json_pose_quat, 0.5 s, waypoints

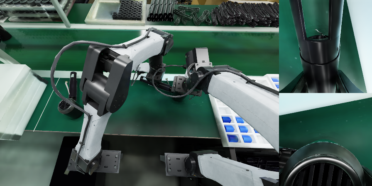R 316 -182 81, 40 -7 -91, -17 -98 0, 73. L 360 -62 54, -8 -15 -99, 94 -35 -2, 34. Camera 38 9 549, 46 3 -89, 4 -100 -1
{"right": {"position": [0.316, -0.182, 0.081], "rotation": [0.020, 0.975, -0.085, 0.206], "gripper": 0.073}, "left": {"position": [0.360, -0.062, 0.054], "rotation": [0.038, 0.818, 0.568, -0.076], "gripper": 0.034}}

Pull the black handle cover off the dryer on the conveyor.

{"right": {"position": [0.298, -0.180, 0.057], "rotation": [0.021, 0.983, -0.084, 0.161], "gripper": 0.031}, "left": {"position": [0.365, -0.066, 0.086], "rotation": [0.055, 0.819, 0.567, -0.069], "gripper": 0.000}}
